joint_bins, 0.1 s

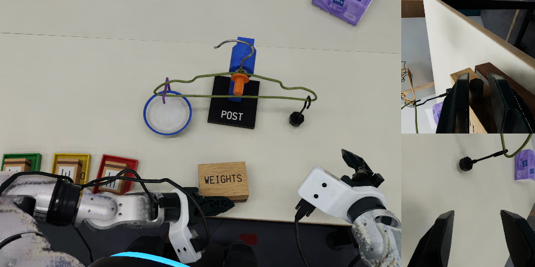R joints -77 -103 90 -45 41 29 -5, 297 -182 139, 74 23 -63, 67 -23 71, 45. L joints -42 57 -86 -32 42 11 -8, 199 -25 46, 33 -81 -48, -22 43 -87, 18. Camera 82 -9 712, 34 10 -94, 27 -96 0

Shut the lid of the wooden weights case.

128 128 128 128 128 128 128 138 127 126 125 132 136 127 129 55
